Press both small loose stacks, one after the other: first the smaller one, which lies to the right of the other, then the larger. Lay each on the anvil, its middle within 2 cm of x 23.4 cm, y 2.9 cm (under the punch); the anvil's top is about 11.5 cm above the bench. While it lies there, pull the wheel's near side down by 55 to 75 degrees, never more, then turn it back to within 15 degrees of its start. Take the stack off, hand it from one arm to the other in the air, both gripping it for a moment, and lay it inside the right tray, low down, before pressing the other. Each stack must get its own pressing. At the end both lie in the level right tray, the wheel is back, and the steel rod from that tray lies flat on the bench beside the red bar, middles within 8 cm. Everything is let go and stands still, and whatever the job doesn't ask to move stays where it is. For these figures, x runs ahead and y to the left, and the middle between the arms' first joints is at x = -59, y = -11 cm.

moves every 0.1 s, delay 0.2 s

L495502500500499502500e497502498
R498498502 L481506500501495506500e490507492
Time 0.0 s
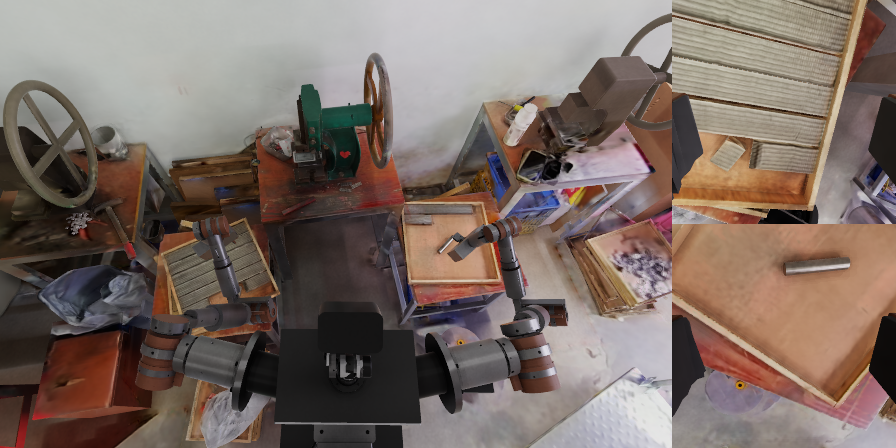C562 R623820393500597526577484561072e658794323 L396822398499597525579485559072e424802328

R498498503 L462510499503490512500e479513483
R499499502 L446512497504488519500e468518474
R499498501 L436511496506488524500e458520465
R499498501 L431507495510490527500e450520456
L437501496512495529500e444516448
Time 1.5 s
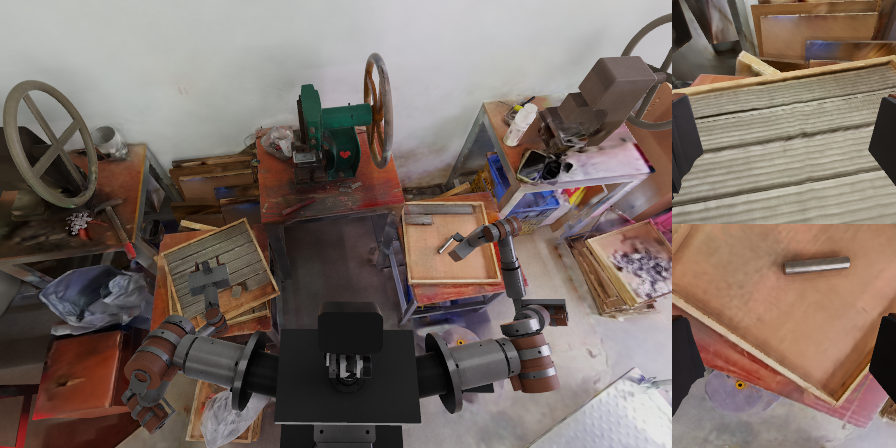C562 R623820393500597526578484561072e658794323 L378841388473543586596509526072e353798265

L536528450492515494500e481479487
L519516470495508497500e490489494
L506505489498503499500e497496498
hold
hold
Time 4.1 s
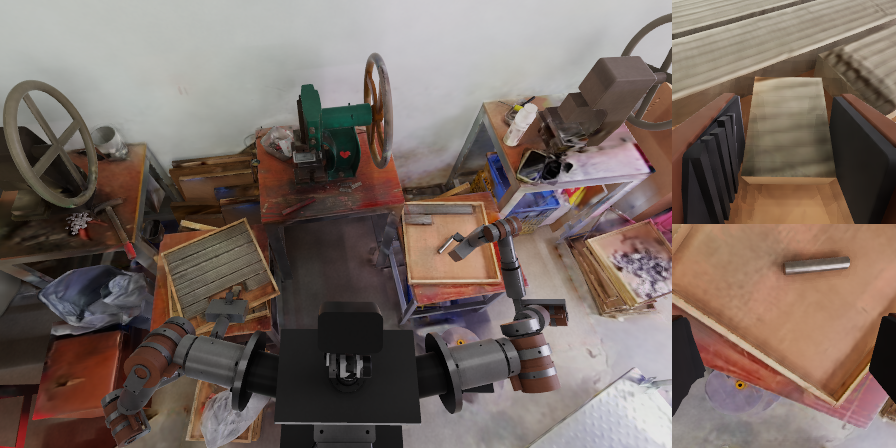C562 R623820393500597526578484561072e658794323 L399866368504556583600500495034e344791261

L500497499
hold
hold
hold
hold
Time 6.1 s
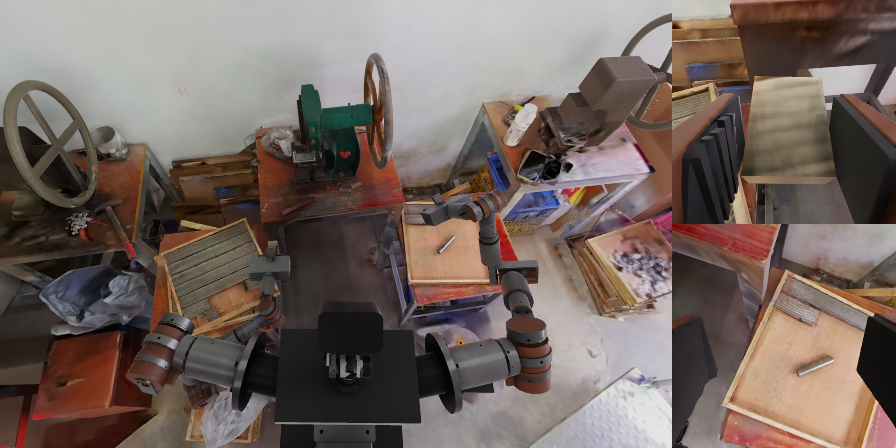C562 R590777415490583555591485539061e635780353 L443825402495540592600503504034e389814287

R471462516508504505500e483476519 L532468538502498499490
R473463516507504505500 L529469538
R473463516507504505500 L527469538500499499490e527485554
R473464516507504505500 L525470539499498499490e523480557
R473465516507505505500 L525467541500499499490
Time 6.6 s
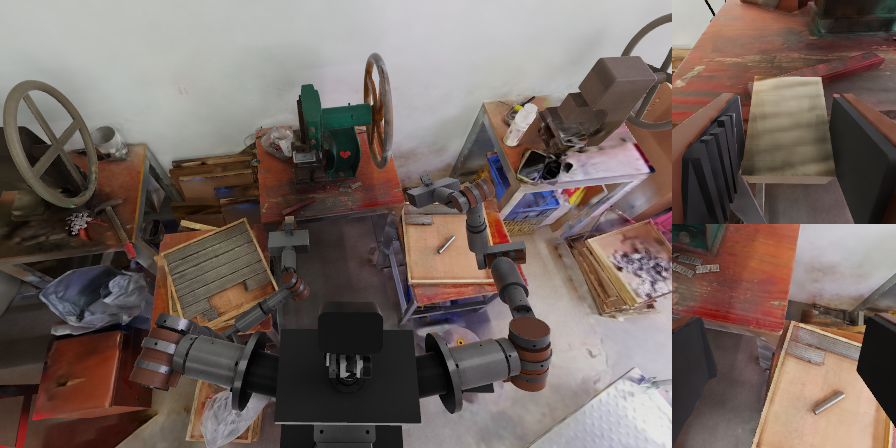C562 R576758424488573567595488529061e622769363 L460810421492539592600502508034e411812309

R473465515507504505500 L523469540499499499490
R473465515507504505500 L520470540498498499490e520469550
R473465515507504504500 L519470540497499499490e514465552
R473466514507504504500e480478506 L518471540497500500490
R475467513507504505500e481480505 L516473538498499499490
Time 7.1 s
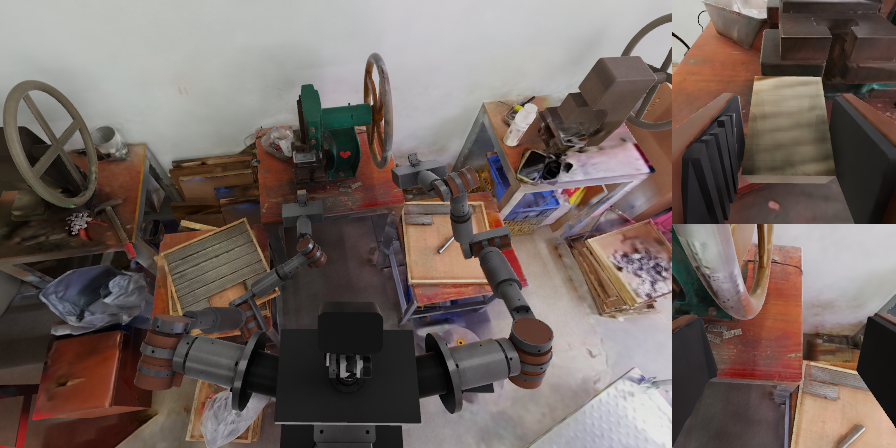C562 R561739434489562577598494519061e608759368 L472795442490543590599500510034e424799335

R477468513507503504500 L515474537498498499490e512459539
R482475510505503503500 L512477530498499500490e505461537
R486482507504502503500 L509480523499500500490
R492490504 L504491511
R498498500 L501497502e499494505
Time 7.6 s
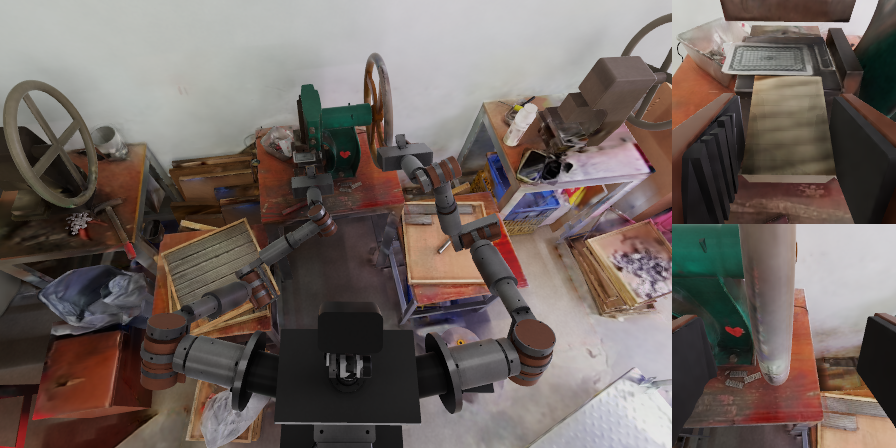C562 R550724441490552585599499512061e599750370 L480782460489547588599500512034e431781354

Le498497503
hold
hold
hold
hold
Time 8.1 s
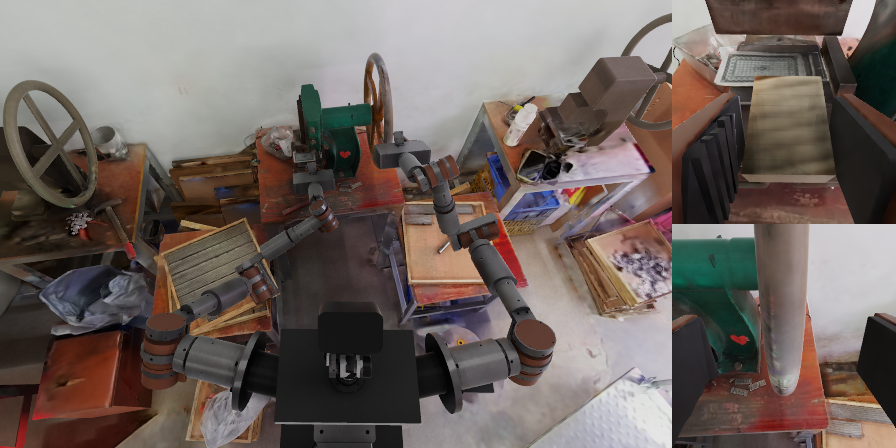C562 R548722442490551586599500512061e597749370 L481781462489548587599500512034e432777357

hold
R499499503499501499500 L498502506
R499499506 L497504511499499501490
R499498506 L496504512
R499499506 L497504512e490488512
R499499507 L498506512e489488513
R499499507 L496506513
R499499503 L498503507
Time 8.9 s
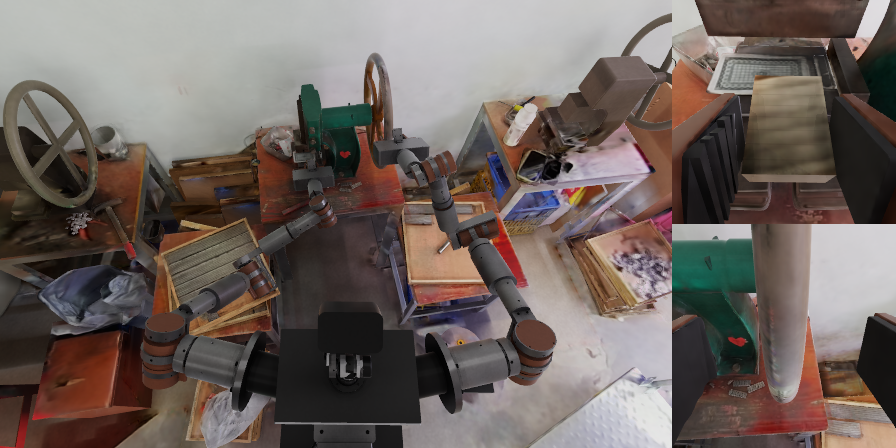C562 R548722445491552585599499511061e596747370 L480783467488548587599500513034e430774361

R499499503 L498502507
R499499506 L498504511e494489509
R499498507 L498504512e494487510
R499499505 L498501511
R499499505500500500485 L498501511
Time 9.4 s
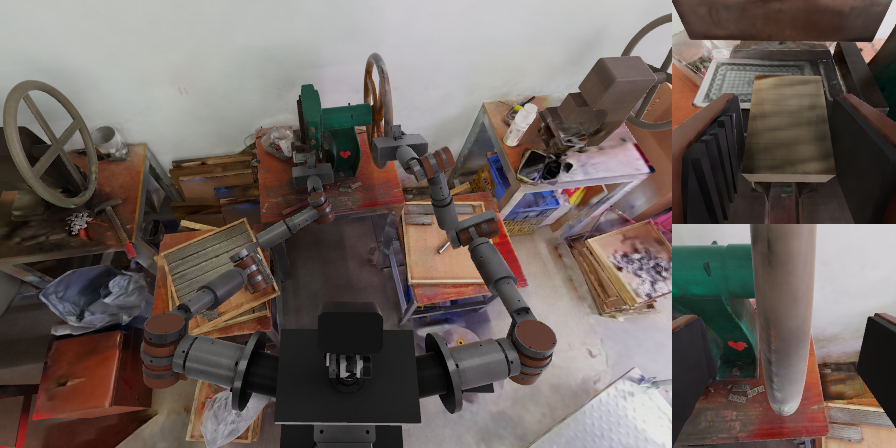C562 R547721448491552585599499511061e596746370 L479786473488548587599501513034e428770364

R499499506500500500485 L497501512
R499499506500500500495 L497501513
R499498507 L497501514e499486508
R499498507 L498501513e499485508
R500499504 L498500510
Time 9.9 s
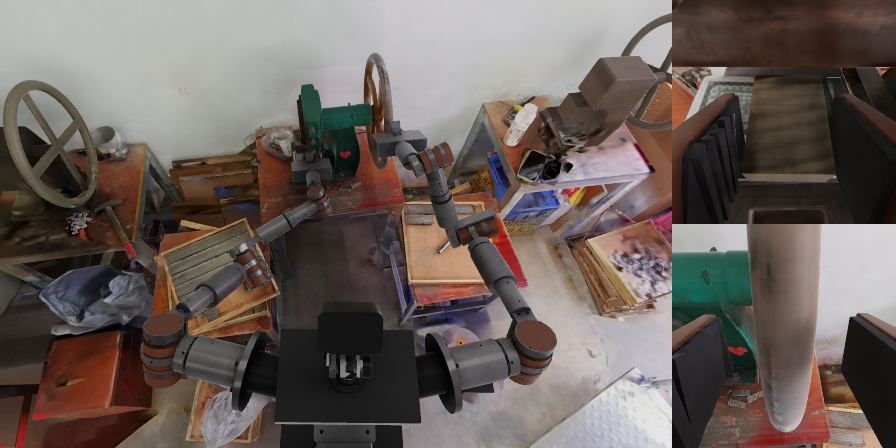C562 R547721451491552585599499511047e595745370 L478787479488548587599501513034e429765367

R499499503 L498501507
R499499504 L498505507
R500500503 L499503504500499500514
L500500501500499500514
L500500500500500500508
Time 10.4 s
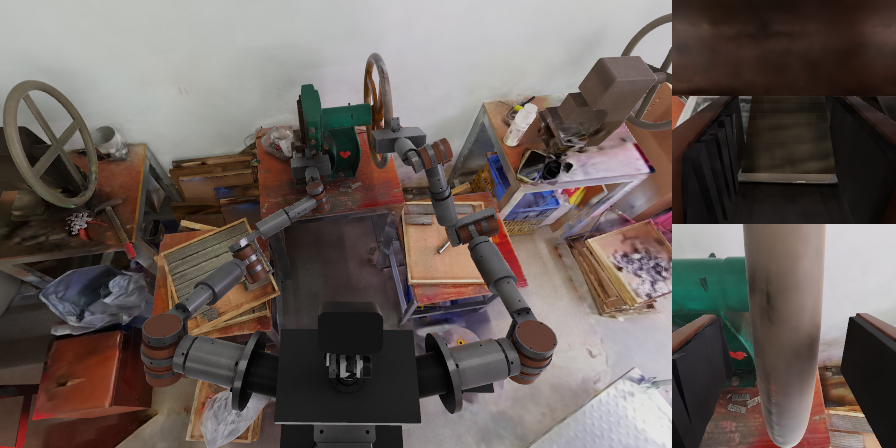C562 R547720453491551585599499511047e595744371 L477788484488548587599501514037e429761369

hold
hold
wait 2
R499499502 L501500495
R499499505 L502500490
R499499505 L502500489e491505501
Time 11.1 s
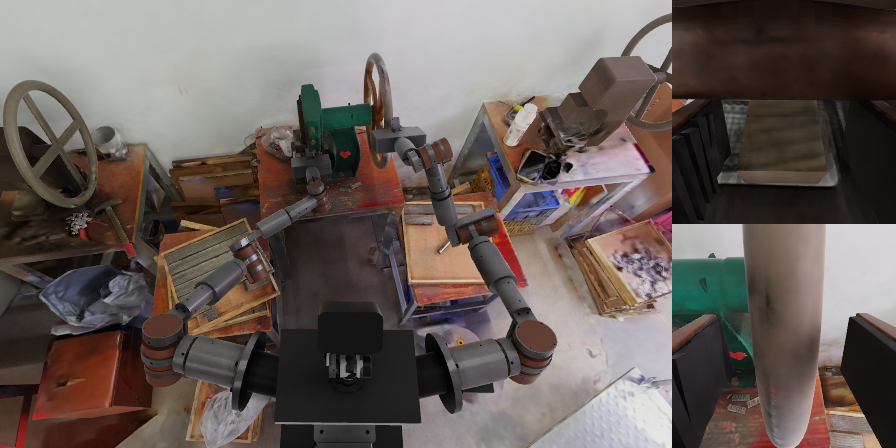C562 R547720454491552585599499511047e595743371 L477788484487548587599501514048e430760369

R499499505 L502500490e491503501
R499499504 L501499492
R500499503 L501500494
R499495507500500500493 L502496491
R498490512500500500493 L502491486
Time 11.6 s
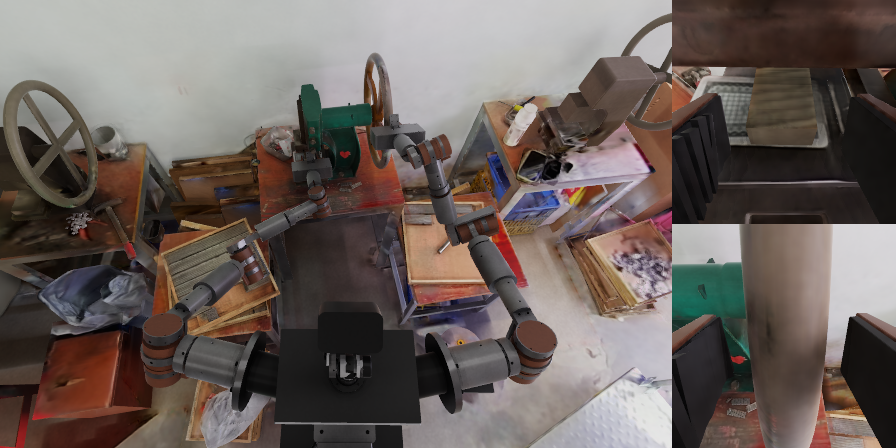C562 R546720456491552585599499511047e594742371 L478787479487548587599501514048e427763368

R498489514500500500493 L503490485
R498489513500500500495 L503492485
R499494506 L502496492
hold
hold
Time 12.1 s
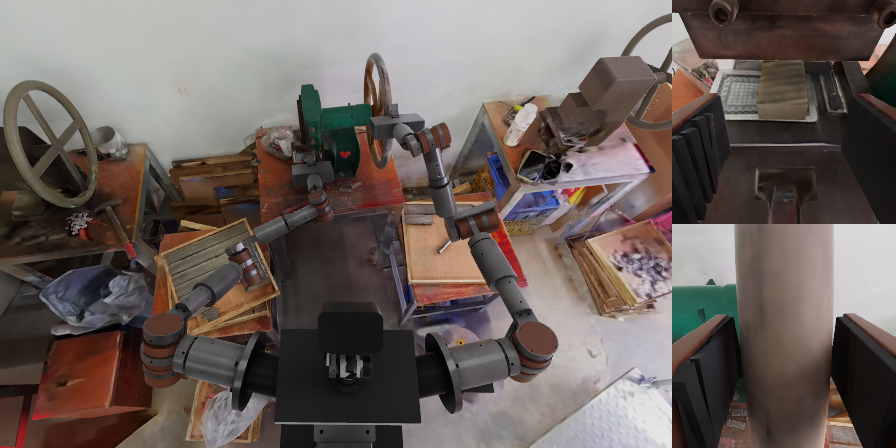C562 R546715462491552585599499511038e593737372 L479783472487548587599500514048e425765368

hold
R500500500500500500495
R500500500500500500495
R500500500500500500495
R500500500500500500495
R500500500500500500495
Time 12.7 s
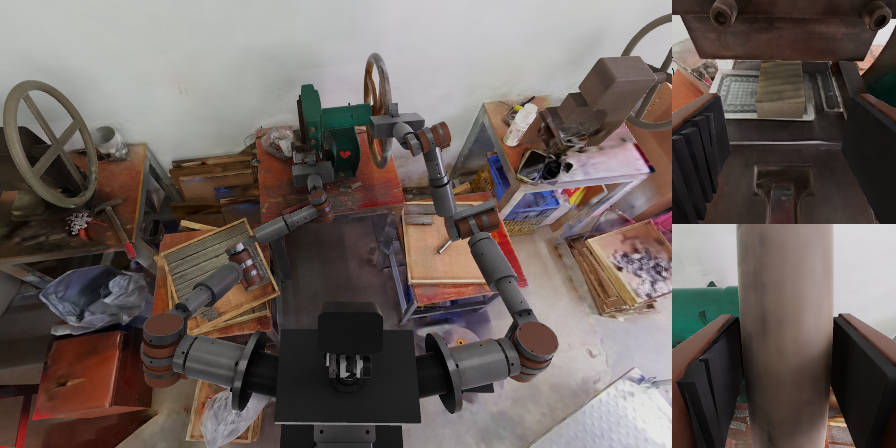C562 R546715463491551585599499511033e592736372 L480783472488548587599500514048e425765368

R500500500500500500495
R500500500500500500495
R500500500500500500508
R501505496502500501500
R501510493503499501500
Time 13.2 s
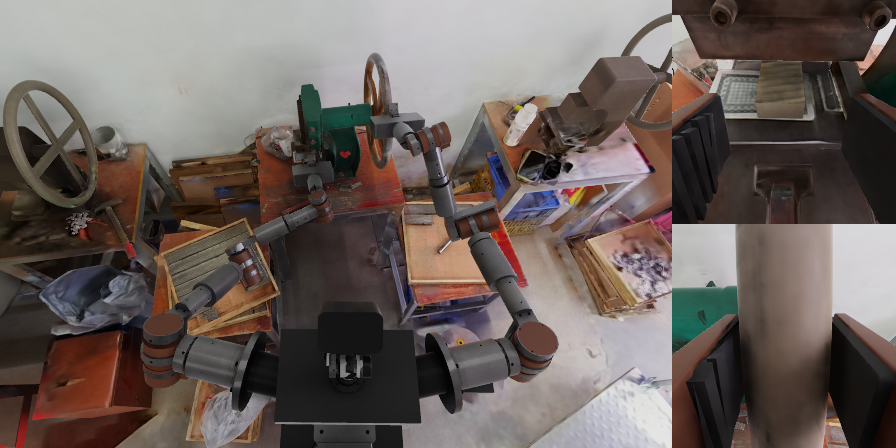C562 R546715463491551585599499511031e593737372 L480783472488548587599500514048e425765368

R501512492503499501500
R502511492504500501500
R502511492504500501500
R501514493503500501500
R501514494503500500500
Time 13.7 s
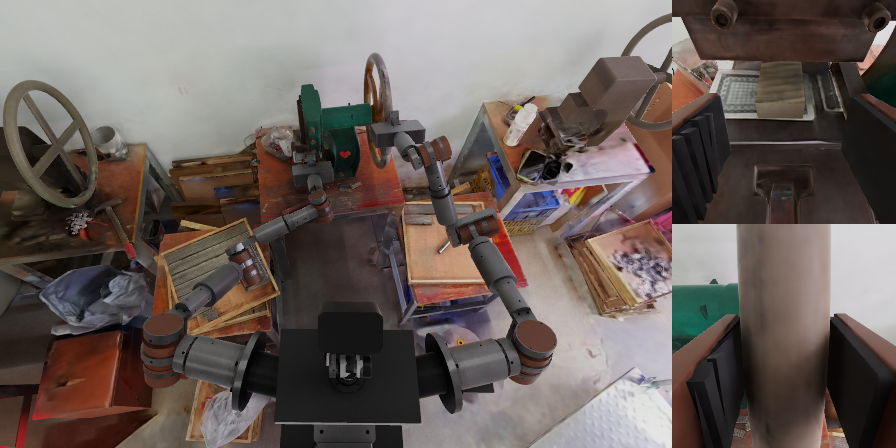C562 R546718459490545589599499512030e596745370 L480783472488548587599500514048e425765368

R501513494503500500500
R501513493503500501500
R501513494503500501500
R501514495503501501500
R501514495504501501500
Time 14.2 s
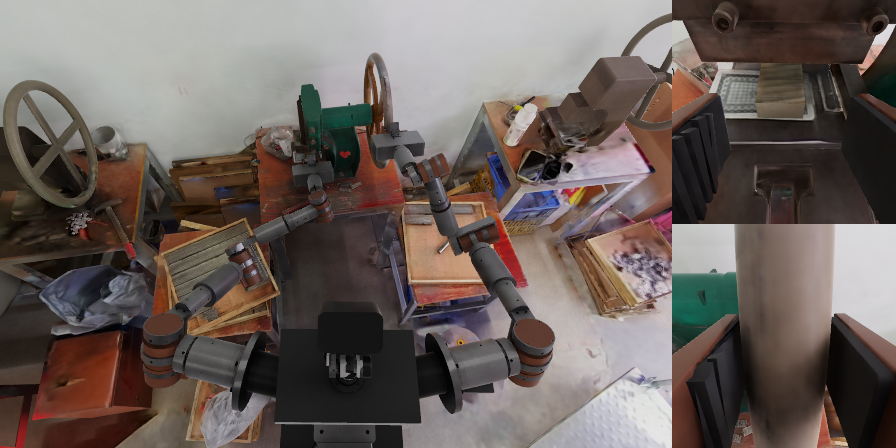C562 R547724456489538592599499512030e599755368 L480783472488548587599500514048e425765368

R500514495503500501500
R501515495503500501500
R501513496503500501500
R501514497503500501500
R500515497503500501500
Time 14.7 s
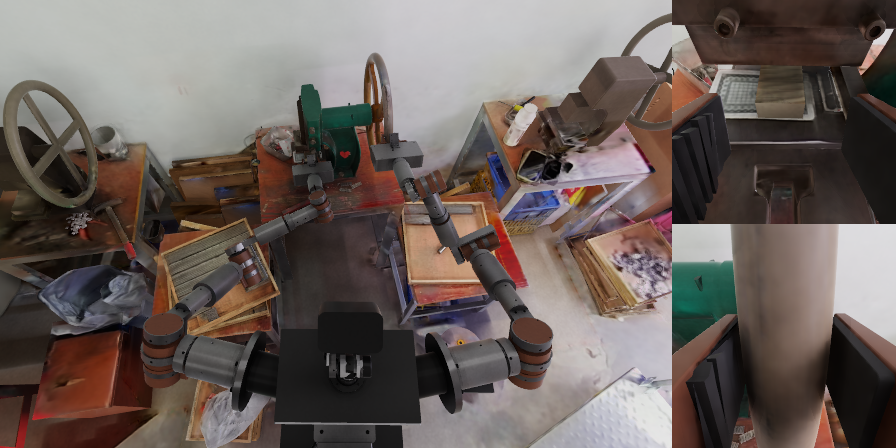C562 R547730453489531594599499512031e603764364 L480783472488548587599500514048e425765368

R500516497503500501500
R501516498503500501500
R501515498503500500500
R500514499503500501500
R500515499503500501500
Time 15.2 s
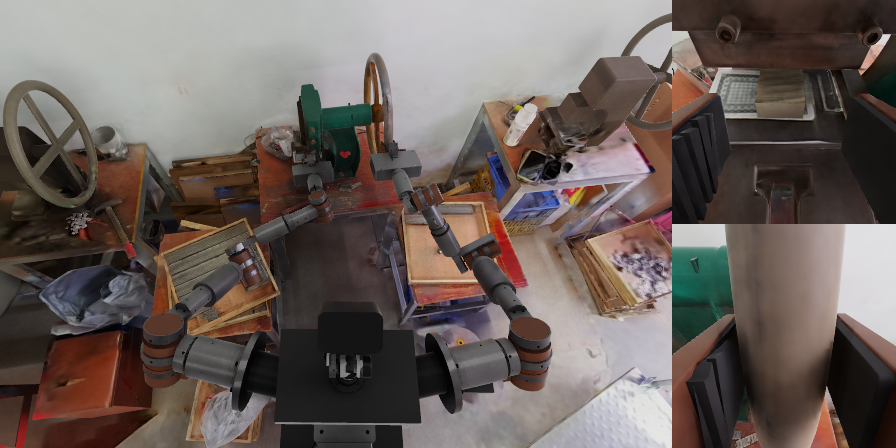C562 R547737452489524596599499512031e607772360 L480783472488548587599500514048e425765368

R500515499503500501500
R500516499503500501500
R500514499503500501500
R501515501503501501500
R500516502503501501500
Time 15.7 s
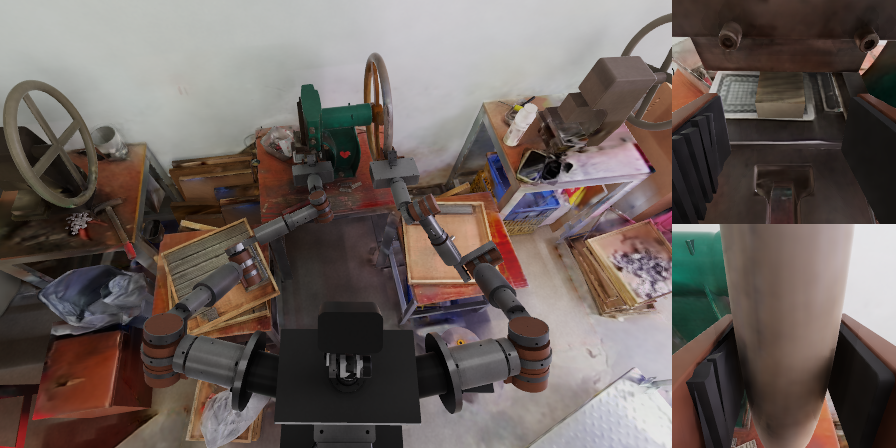C562 R547744452488517598599499512030e611780355 L480783472488548587599500514048e425765368

R500516501503500501500
R500515501503500501500
R500514501503500501500
R500514503503500501500
R500515504503500501500
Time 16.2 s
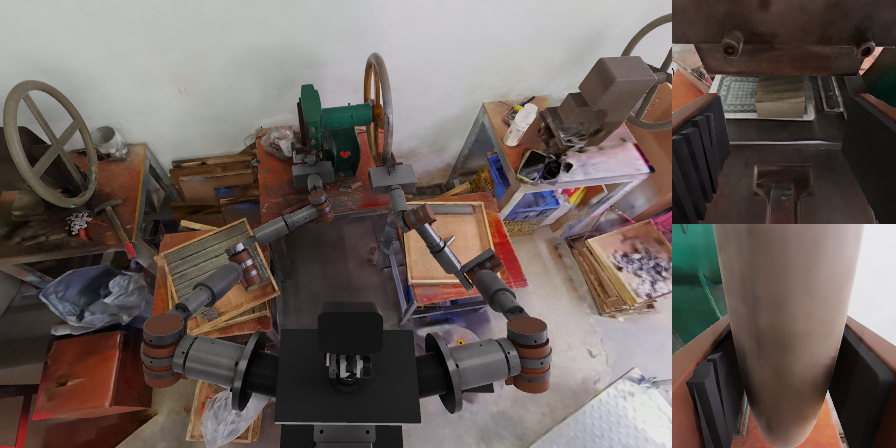C562 R547751452489510599599498511030e613785350 L480783472488548587599500514048e425765368

R499515503503500501500
R499514503503500501500
R500513503
R500509502501500501500
R500507502502500501500
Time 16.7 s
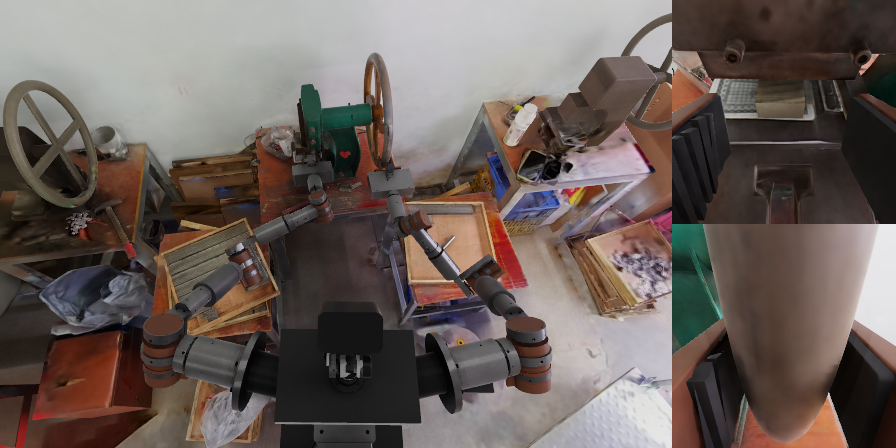C562 R547758454489504599599498512030e614790345 L480783472488548587599500514048e425765368

R500509503502500501500
R499509503
R500506501501500501500
R500501500e498503496
R500499499499500501500
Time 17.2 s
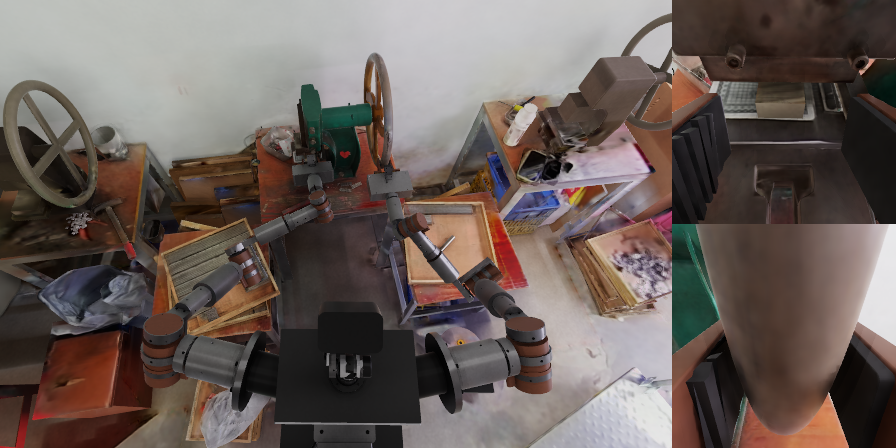C562 R547762456488500599599498512031e614792343 L480783472488548587599500514048e425765368

R500497498
R500495498498500500500
R500493497
R500491497498500500500
R500489497497500500500
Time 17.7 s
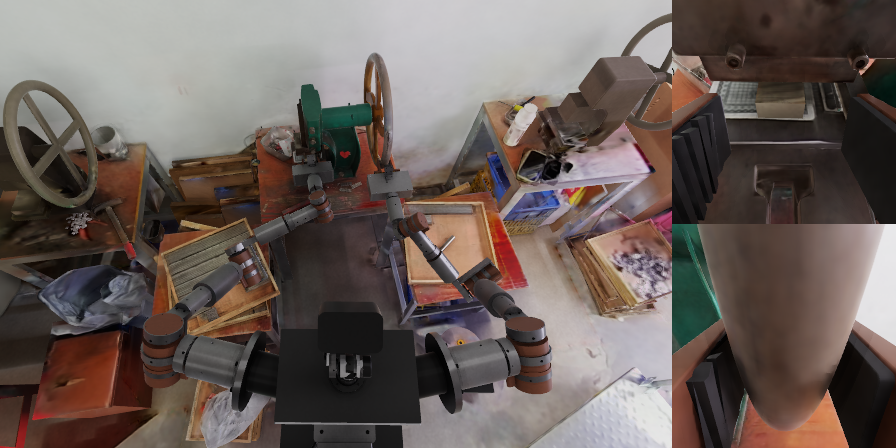C562 R547762455489503599599498511031e614792343 L480783472488548587599500514048e425765368

R500487496497500500500
R500491498
R500496500
R500500500
hold
